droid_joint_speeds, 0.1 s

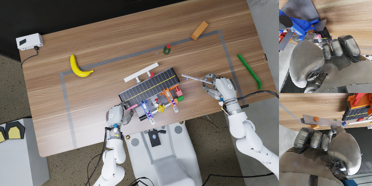R joints -94 -53 10 -146 -16 -42 -4, 469 -263 194, 43 32 -84, -79 58 -19, 6, tips -56 -156 226, -55 -168 225, -28 -145 132, -7 -147 129, 13 -153 122. L joints 66 66 21 -144 -5 49 5, 443 132 118, 4 -48 -88, 91 38 -16, 8, tips -61 158 214, -64 178 217, -33 152 123, -12 154 120, 8 159 113. Camera 404 98 1133, 10 -3 -99, -28 -96 0

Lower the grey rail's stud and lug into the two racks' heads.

[0.26, -0.18, -0.06, 0.02, 0.20, 0.17, 0.28, 1.00, 0.000, 0.000, 0.000, 0.000, 0.000, 0.000, 0.000, 0.000, 0.000, 0.000, 0.000, 0.000, 0.000, 0.000, 0.000, 0.00, 0.00, 0.00, 0.00, 0.00, 0.00, 0.00, 1.00, 0.000, 0.000, 0.000, 0.000, 0.000, 0.000, 0.000, 0.000, 0.000, 0.000, 0.000, 0.000, 0.000, 0.000, 0.000]
